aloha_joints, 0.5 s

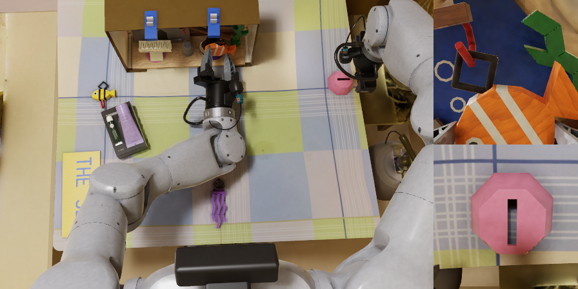R joints 1 -55 -55 -50 44 1 52, 490 -362 70, 0 0 -100, 100 -4 0, 81. L joints 51 -87 8 -48 -33 0 69, 556 -9 87, 100 0 2, 2 -75 -66, 54. Camera 91 11 1116, 22 -1 -98, -5 -100 0
[0.882, -1.512, 0.135, -0.839, -0.583, -0.006, 1.199, 0.66, 0.022, -0.963, -0.967, -0.873, 0.772, 0.018, 0.915, 0.99]

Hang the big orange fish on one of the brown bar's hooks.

[0.906, -1.493, 0.088, -0.849, -0.560, -0.036, 1.181, 0.17, 0.022, -0.963, -0.967, -0.873, 0.772, 0.018, 0.915, 1.00]
